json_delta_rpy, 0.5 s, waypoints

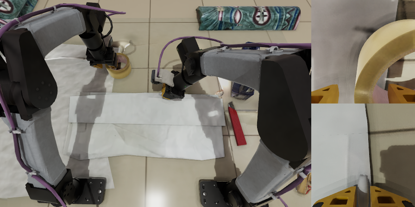R 346 -38 25, -1 55 -83, 100 -4 -4, 9. L 466 205 38, 10 0 -99, 1 -100 0, 43. Camera 72 -13 546, 40 1 -92, 2 -100 -1

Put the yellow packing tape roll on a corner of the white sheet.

{"right": {"position": {"x": -0.8, "y": -0.3, "z": -1.0}, "grip": 0.00}, "left": {"position": {"x": 7.4, "y": -0.5, "z": -3.4}, "rotation": {"roll": 0.0, "pitch": -1.1, "yaw": -0.5}, "grip": 0.45}}
